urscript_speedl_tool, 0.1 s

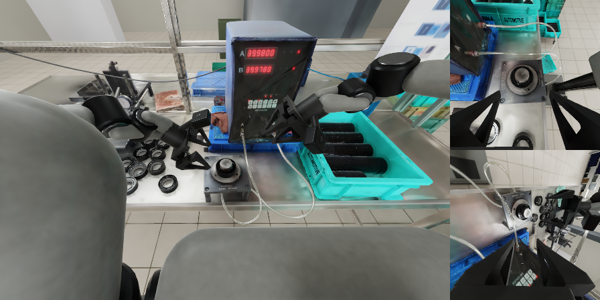R 121 279 322, -68 73 3, -73 -68 3, 41. L -54 345 314, 71 71 2, 4 0 -100, 88. Base. Camera 519, 0 72 69, 100 0 0

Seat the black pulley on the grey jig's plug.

speedl(in_tool([0.000, 0.000, 0.000, 0.00, 0.00, 0.00]), a=5) # right
rq_move(137) # right
speedl(in_tool([0.008, 0.005, -0.006, 0.00, 0.00, 0.00]), a=5) # left
rq_move(5) # left
set_base([0.000, 0.000, 0.00])
